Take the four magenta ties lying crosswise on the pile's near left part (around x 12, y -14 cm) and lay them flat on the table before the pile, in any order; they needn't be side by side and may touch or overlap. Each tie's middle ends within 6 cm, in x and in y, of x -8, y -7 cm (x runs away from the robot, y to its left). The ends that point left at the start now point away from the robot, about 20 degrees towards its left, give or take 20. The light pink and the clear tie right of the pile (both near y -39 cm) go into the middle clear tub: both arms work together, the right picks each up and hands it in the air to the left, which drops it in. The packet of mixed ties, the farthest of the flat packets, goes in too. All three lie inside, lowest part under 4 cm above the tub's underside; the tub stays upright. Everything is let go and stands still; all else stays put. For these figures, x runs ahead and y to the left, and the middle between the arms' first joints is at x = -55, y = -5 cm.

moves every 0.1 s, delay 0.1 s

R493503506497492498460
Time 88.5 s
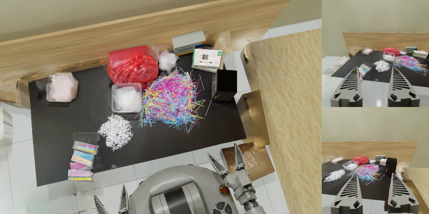C576 R567792272468535588594501534119e603746118 L443796229468538587594501534119e513741082

R487506513495483497460
R478504521494475496460
R473504526492470494460
R472505529492468493460
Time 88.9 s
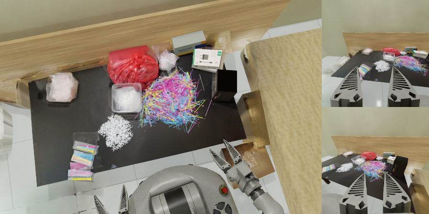C576 R561797277445547569579502561043e616762139 L443796229468538587594501534119e513741082

R473504531493468493475
R475505532493468493491
R478505534493469492500
R478506535494469491500
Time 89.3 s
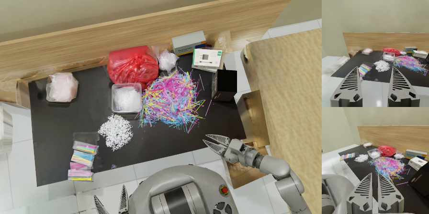C576 R549802286426560531543508590018e635770186 L443796229468538587594501534119e513741082

R478504540496469491500
R478503547498470490500
R478500554499469490500e457464613
R470503563501467488500e430464615
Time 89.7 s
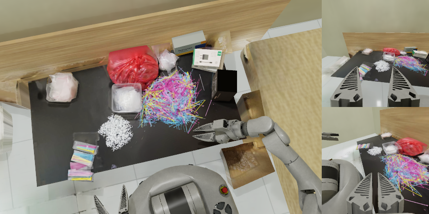C576 R539810294427568495507515599018e635760223 L443796229468538587594501534119e513741082

R460509570502463486500e410436626
R453516577506463483500e388424622
R453521588512463478500e356412613
R455527599521469475500e351422591
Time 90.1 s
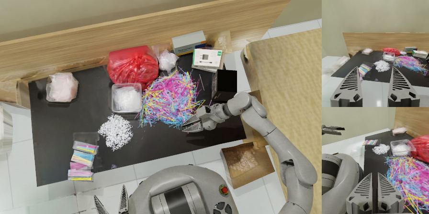C576 R523820299432568472483523596018e615754246 L443796229468538587594501534119e513741082

R460530615533475471500e348433567
R467524624543484471500e393437549
R467520615546491473500e432448531
R468505595540497482500e462463518
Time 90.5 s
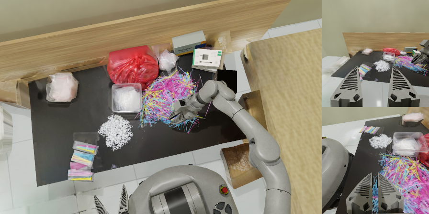C576 R512839322455588484471502596018e590746260 L443796229468538587594501534119e513741082

R469496561527501492500e483482507
R485500520510501498500
R496502502
hold
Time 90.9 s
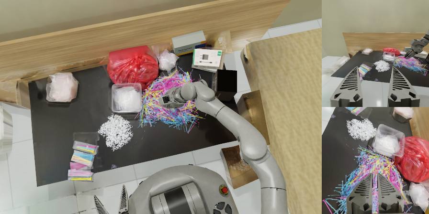C576 R504837337461592506471482594018e584739263 L443796229468538587594501534119e513741082

hold
R500502498507501498500
R501501496509502497500
R503499490513503496500
R502499489522505493500
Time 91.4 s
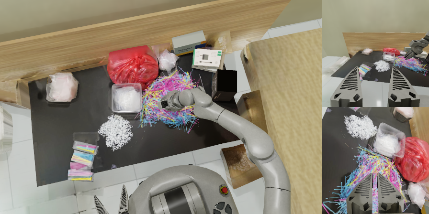C576 R503838336464592518473471592018e590738263 L443796229468538587594501534119e513741082

R502500480528507491500
R502500481523505493500
R503504482514503495500
R500503492507501497500
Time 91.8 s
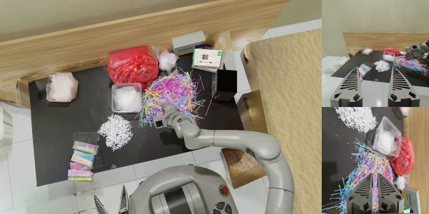C576 R503837331475583549476445580018e595740262 L443796229468538587594501534119e513741082

R499503495
hold
hold
hold
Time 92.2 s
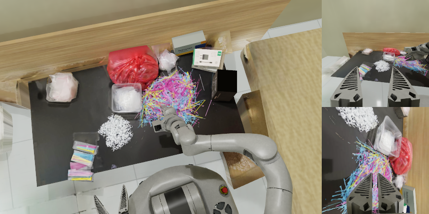C576 R503838330476583551475444579018e592744261 L443796229468538587594501534119e513741082

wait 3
R491501496502501501500
R483502493505501501500
R473505486506501501500
R468507483507501500500
R474511491505501500500
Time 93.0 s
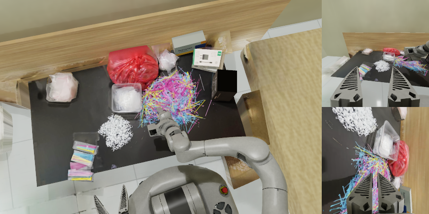C576 R494839326476577559477437574018e587749258 L443796229468538587594501534119e513741082

R483513498503501500500
R491510505
R493508505
R496506505e497496502
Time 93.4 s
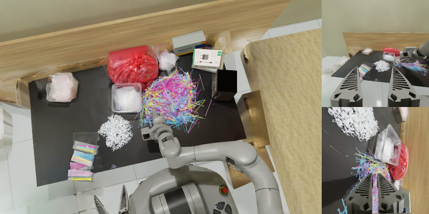C576 R490843327477575562478434572018e580753256 L443796229468538587594501534119e513741082

R498506503e498495503
R497498505
R498497504
R499499502
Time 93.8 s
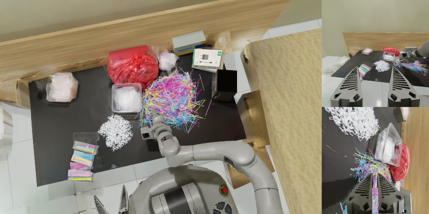C576 R489844327477576561477435572018e579753256 L443796229468538587594501534119e513741082

R499499502
hold
hold
hold
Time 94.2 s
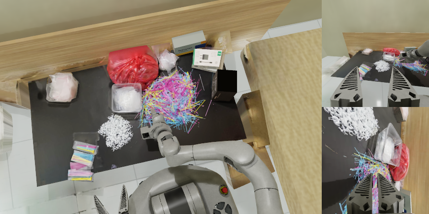C576 R489844328477575561478434572018e579753256 L443796229468538587594501534119e513741082

hold
hold
hold
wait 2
R502495495
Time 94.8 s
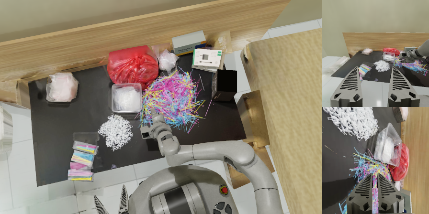C576 R489844328477576561478435572018e579752256 L443796229468538587594501534119e513741082

R503490491
R510486496491500502500
R516486502482501503500
R518484515477502504500
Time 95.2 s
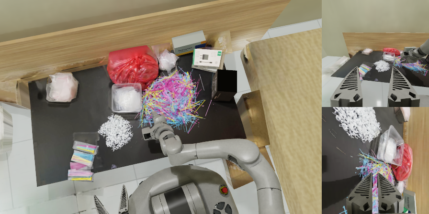C576 R493842324475583549478446581018e583747259 L443796229468538587594501534119e513741082

R519488519474502505500
R518489523477502505500
R516491521479502504500
R511494515484502503500
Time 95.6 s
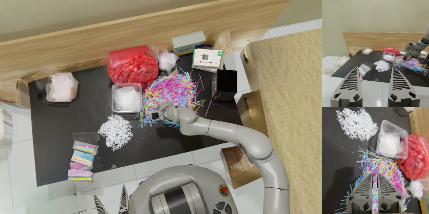C576 R500840329472594517483477596018e585737264 L443796229468538587594501534119e513741082

R506495511488501503500
R502498504494500501500
R500500502
hold
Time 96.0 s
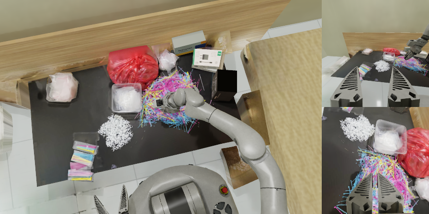C576 R501838332469595508484487598018e581736264 L443796229468538587594501534119e513741082

hold
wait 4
R493502499508498500492
R486502497515495499492
R480504491520492498500
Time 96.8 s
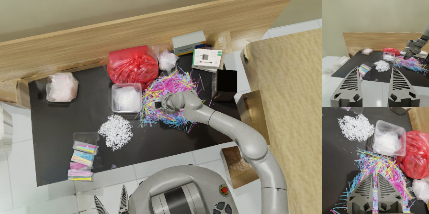C576 R498839332470594518481476595009e583737264 L443796229468538587594501534119e513741082

R477504492524492498500
R483508492515494499500
R491513495505497500500
R495511503
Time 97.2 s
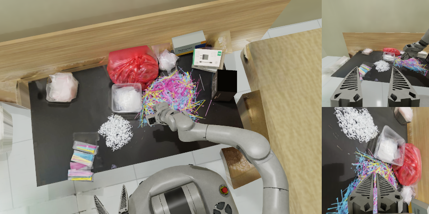C576 R492841330469588536473456585009e586739263 L443796229468538587594501534119e513741082

R496510503
R497507502
R497505501
R498503500
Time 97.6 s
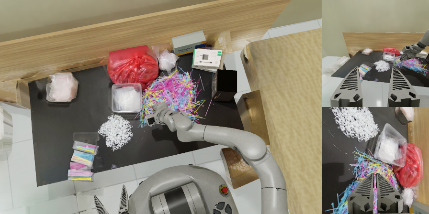C576 R491844332469588536473455585009e585741262 L443796229468538587594501534119e513741082

hold
hold
hold
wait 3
R500500500500500500496
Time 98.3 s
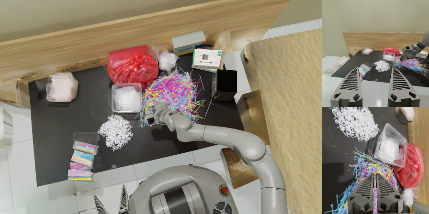C576 R491844331469588536473455585009e584741262 L443796229468538587594501534119e513741082

hold
hold
hold
hold
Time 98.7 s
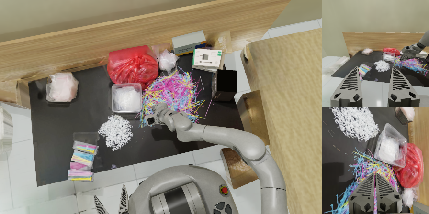C576 R491844331469588536473455585004e584741262 L443796229468538587594501534119e513741082

hold
R500495500
R499489500
R499482501
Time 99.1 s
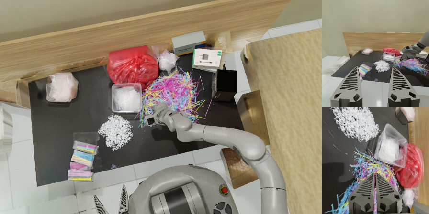C576 R491843331469588536472456585004e585740263 L443796229468538587594501534119e513741082

R498477501
R498480502
R498485502
R499491501
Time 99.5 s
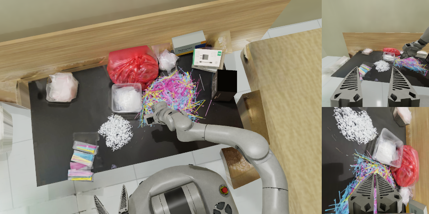C576 R490837331469588536472456585004e585738264 L443796229468538587594501534119e513741082

R499494501
R499496501
R499496500
R499496500
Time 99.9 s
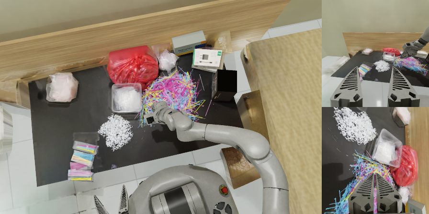C576 R490836331469588536472455585004e585737264 L443796229468538587594501534119e513741082

R499498501
hold
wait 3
R499499491498509500500
R499499481496518499500
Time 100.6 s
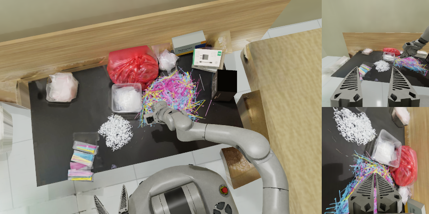C576 R490835331470588537478456587004e582738263 L443796229468538587594501534119e513741082

R500504466494525498500
R500507458493530498500
R503514453492531497500
R504521448490531497500
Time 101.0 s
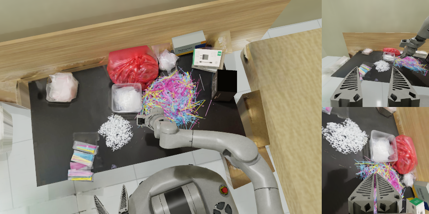C576 R489835318485591538513464592004e569744259 L443796229468538587594501534119e513741082

R500514453492534498500e449506477
R499513450492539498500e447512468
R500522440490543497500e462490487
R501530431488547497500e468472497
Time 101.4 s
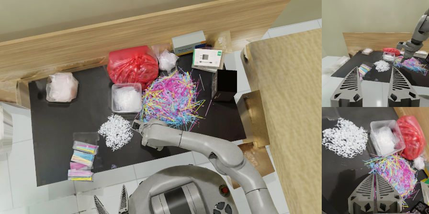C576 R487840304495595532540472587004e557746254 L443796229468538587594501534119e513741082

R505526451492543496500e473473498
R510522473496539495500e475481495
R512516493500529496500e480487494
R505509506503516498500
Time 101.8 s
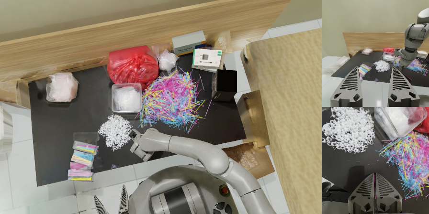C576 R488850288509597522568478570004e551743252 L443796229468538587594501534119e513741082

R499502508502504500500
R499501502
R502501502
R503501502
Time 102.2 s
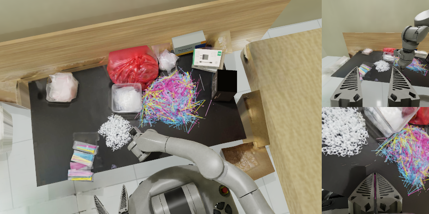C576 R487850290509597523571478567004e549742251 L443796229468538587594501534119e513741082

R503501502
R503501502
hold
hold
